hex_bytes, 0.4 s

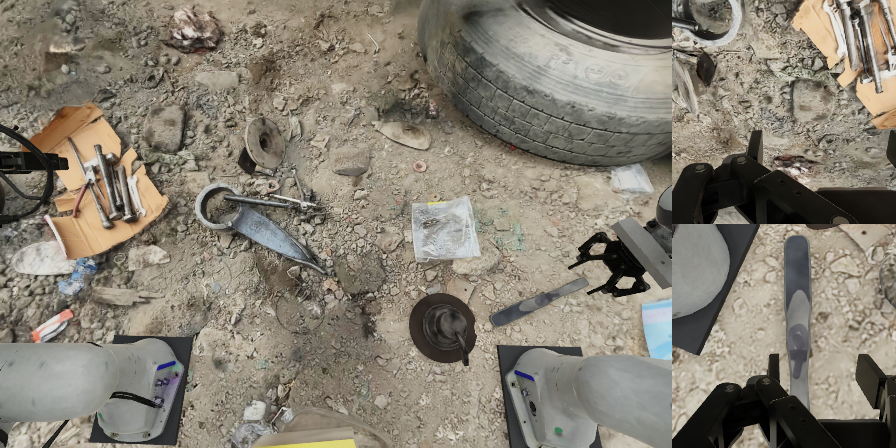R 545 789 149, -42 86 -28, -36 12 92, 59. L -530 522 305, 4 88 47, -100 4 0, 88. Camera 944, -2 94 34, 100 2 0

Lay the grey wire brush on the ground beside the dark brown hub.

7FF7F87FB800800800574800800800800800800000
